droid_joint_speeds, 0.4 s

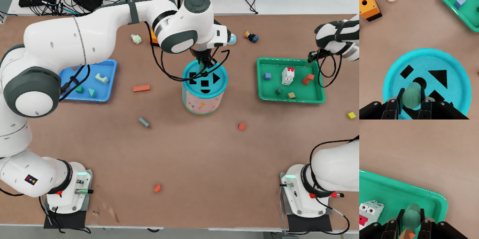R joints -9 17 -4 -127 17 154 -40, 587 -647 103, 21 5 -98, 24 -97 0, 30. L joints -29 32 -34 -83 24 121 -21, 447 -74 264, 15 -14 -98, -72 -69 -1, 30. Camera -98 3 1024, 36 2 -93, 1 -100 -2

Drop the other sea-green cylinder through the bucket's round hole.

[0.00, 0.00, 0.00, 0.00, 0.00, 0.00, 0.00, 1.00, -0.02, -0.01, 0.02, 0.00, -0.02, 0.01, 0.01, 1.00]
